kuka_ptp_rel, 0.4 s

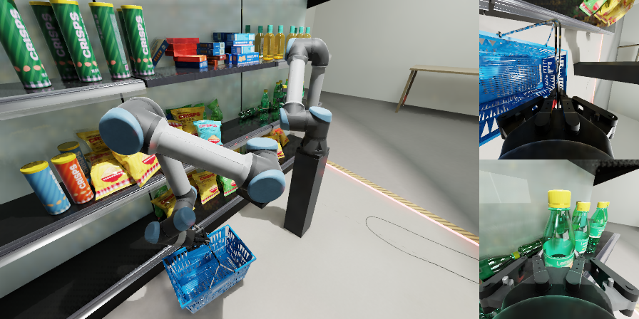R joints -239 -49 135 -249 -77 -4, 456 -633 770, 68 -68 -29, -71 -71 0, 55. L joints -137 -25 126 -152 -114 64, 155 438 370, -16 -69 -70, -15 -69 71, 6. Camera -398 804 1207, 58 -63 -51, -74 -68 0

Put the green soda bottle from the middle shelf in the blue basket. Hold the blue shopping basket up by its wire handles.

R: PTP_REL {A1 -0.45, A2 -3.49, A3 5.62, A4 -0.54, A5 -0.84, A6 -0.20}
R: GRIP(15.4)
L: PTP_REL {A1 5.53, A2 -11.84, A3 8.69, A4 0.66, A5 -4.07, A6 -5.82}
L: GRIP(0.3)
